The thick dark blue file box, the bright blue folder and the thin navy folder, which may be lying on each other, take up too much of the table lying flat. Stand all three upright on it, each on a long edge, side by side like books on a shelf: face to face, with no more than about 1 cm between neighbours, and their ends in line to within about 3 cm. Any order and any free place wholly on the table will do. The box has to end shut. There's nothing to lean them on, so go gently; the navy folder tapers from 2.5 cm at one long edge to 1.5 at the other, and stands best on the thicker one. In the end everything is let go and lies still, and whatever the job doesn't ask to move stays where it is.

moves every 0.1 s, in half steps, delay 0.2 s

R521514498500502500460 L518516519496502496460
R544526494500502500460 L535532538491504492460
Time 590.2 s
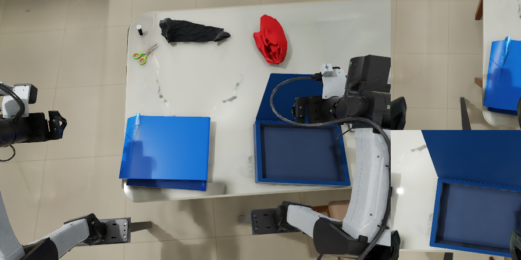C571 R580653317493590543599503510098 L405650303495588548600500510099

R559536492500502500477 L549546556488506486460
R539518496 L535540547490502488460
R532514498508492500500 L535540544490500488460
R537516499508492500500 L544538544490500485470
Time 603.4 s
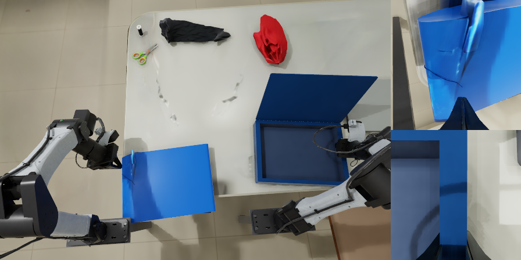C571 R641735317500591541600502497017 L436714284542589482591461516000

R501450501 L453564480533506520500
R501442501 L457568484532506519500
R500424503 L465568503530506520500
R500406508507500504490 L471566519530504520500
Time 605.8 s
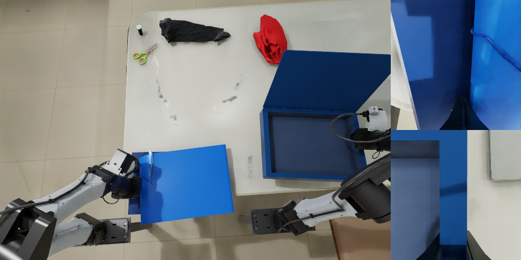C571 R641709318496591542600505498017 L452734267527596493596474508000

R501508499 L538496565521496495500
R501506499 L535496563521498495500
R501506499 L527496561521498495500
R500506500 L523496560521498495500
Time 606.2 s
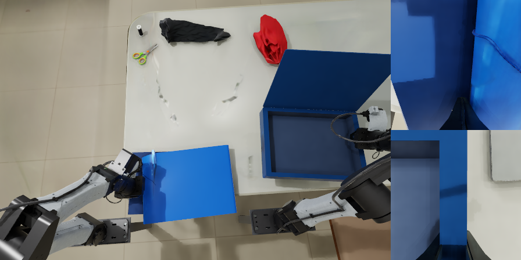C571 R641709318496591542600505497017 L454734268527596492596474508000

R500508500 L522498559521498495500
R499508499 L522498559521498495500
R499508499 L522498559522498494500
R497508497 L522496556522500494500
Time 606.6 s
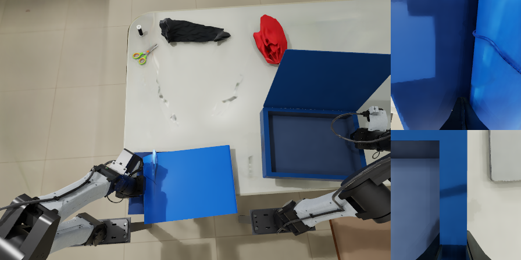C571 R642709318496591542600505497017 L454734268526596493596474509000

R497508497 L517496549521500495500
R497508497 L514496538515500495500
R497506497 L511496527511500497500
R499506499 L508498515507500496500
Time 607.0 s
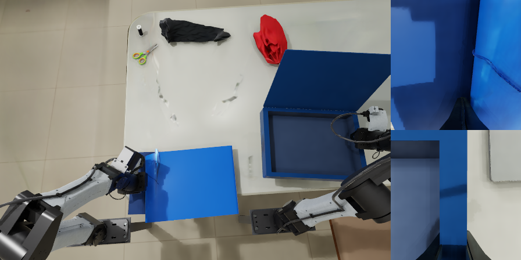C571 R642710318497591542600505497017 L456734274527596499596473508000

R499504499 L504498507
hold
L501500496
L500500494
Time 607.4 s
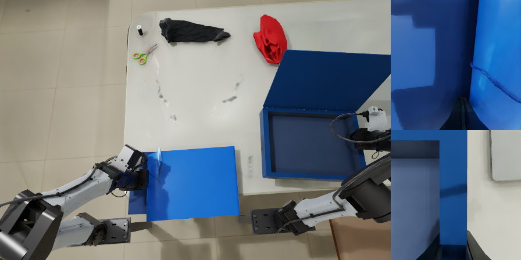C571 R642710318496591542600505497017 L457734276529596503596471507000

L500500494
L500500494
L500500494
L500500494
L500500494
L500500494
L500500494
L498500496
L498502496
L497502494
